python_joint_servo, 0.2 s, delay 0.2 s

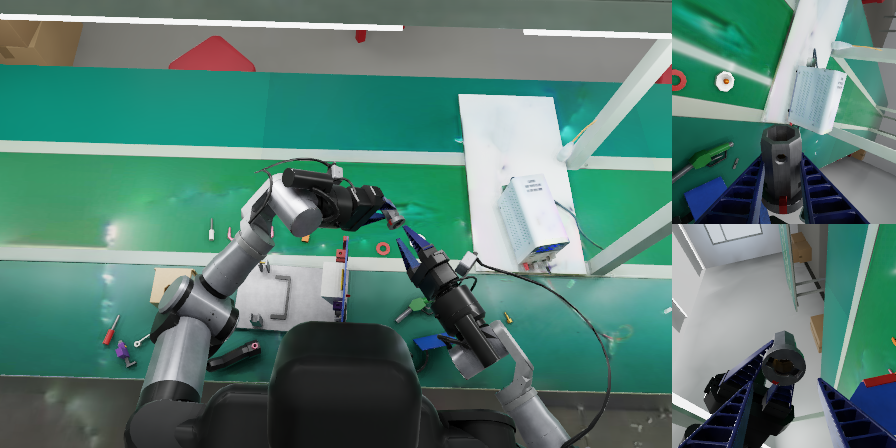R joints 5 -48 16 -122 -16 0 32, 437 -162 274, 89 45 -6, -12 12 -99, 55. L joints -62 19 -26 -80 61 68 16, 495 -128 274, 32 -70 -64, 32 -55 77, 30. Camera 30 -11 1227, 41 0 -91, 3 -100 1
right.servo_j([0.094, -0.841, 0.281, -2.131, -0.275, -0.005, 0.566])
right.gripper.move(0.055)
left.servo_j([-1.089, 0.326, -0.455, -1.391, 1.067, 1.179, 0.288])
left.gripper.move(0.030)

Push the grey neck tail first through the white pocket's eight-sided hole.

right.servo_j([0.034, -0.820, 0.305, -2.097, -0.277, 0.017, 0.567])
right.gripper.move(0.054)
left.gripper.move(0.000)
